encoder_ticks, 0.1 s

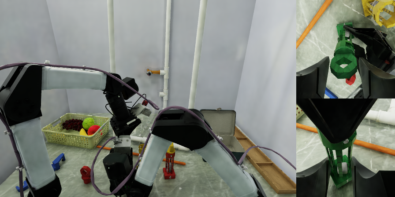R joints 80 132 60 61 73 11, 236 112 44, 99 12 -5, 12 -99 -2, 29. L joints -40 90 76 -61 6 21, 233 112 142, 16 -25 -96, -87 -49 -2, 48. Camera -321 -11 520, 94 3 -35, 3 -100 0
2960,3553,2733,2743,2883,2175,29,1589,3068,2914,1350,2111,2288,48

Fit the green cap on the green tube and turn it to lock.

2960,3553,2732,2739,2887,2174,25,1594,3061,2950,1315,2122,2289,47
